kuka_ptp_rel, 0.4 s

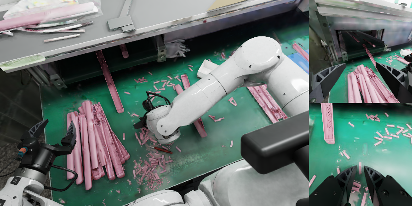R joints -5 -90 -24 -98 145 -15 -73, 361 116 21, 50 5 -87, 11 -99 0, 19. L joints 101 -73 -150 -116 -2 38 -82, 360 409 215, 88 -39 -29, -40 -92 2, 90. Camera 49 200 796, 43 -15 -89, -33 -94 0

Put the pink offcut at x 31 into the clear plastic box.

R: PTP_REL {A1 0.98, A2 -1.18, A3 -2.32, A4 1.73, A5 2.05, A6 -0.62, A7 2.89}
R: GRIP(0.0)
